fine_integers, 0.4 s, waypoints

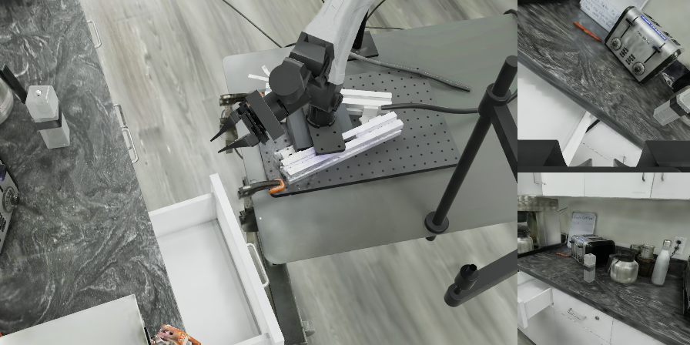R 254 141 306, 90 25 -36, 42 -74 53, 23. Camera 321 874 1334, -11 -53 -84, -98 19 0
25354,14093,30570,22186,10362,16472,2348

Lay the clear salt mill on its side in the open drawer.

31285,8759,31122,22213,7620,18273,2620
